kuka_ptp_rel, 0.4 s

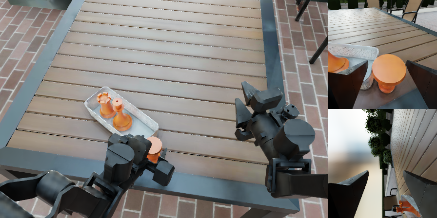R joints 4 113 41 72 -19 90, 484 -162 200, 92 39 0, 0 0 -100, 65. L joints -26 113 30 58 0 1, 385 60 74, 81 -40 -42, -45 -89 -1, 72. Camera 74 7 728, 55 4 -83, 7 -100 0

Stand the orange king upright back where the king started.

R: GRIP(65.1)
L: PTP_REL {A1 -0.14, A2 -4.25, A3 -0.50, A4 -3.75, A5 -0.12, A6 -0.06}
L: GRIP(72.3)
